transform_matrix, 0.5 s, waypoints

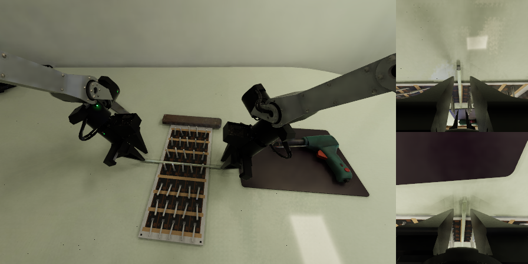R 341 -76 25, 5 50 -87, -100 9 -1, 24. L 366 156 29, -4 -50 -86, 99 -11 1, 24. Camera 30 1 476, 69 -1 -72, 0 -100 1
right matrix: -0.076 -0.996 0.051 0.341 -0.862 0.091 0.499 -0.076 -0.501 -0.007 -0.865 0.025; gripper: 0.024
left matrix: 0.100 0.994 -0.043 0.366 0.859 -0.108 -0.501 0.156 -0.502 0.013 -0.865 0.029; gripper: 0.024

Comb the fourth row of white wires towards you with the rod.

right matrix: -0.083 -0.995 0.055 0.379 -0.861 0.100 0.499 -0.121 -0.502 -0.006 -0.865 0.035; gripper: 0.025
left matrix: 0.090 0.995 -0.048 0.362 0.860 -0.102 -0.501 0.136 -0.503 0.003 -0.864 0.016; gripper: 0.025
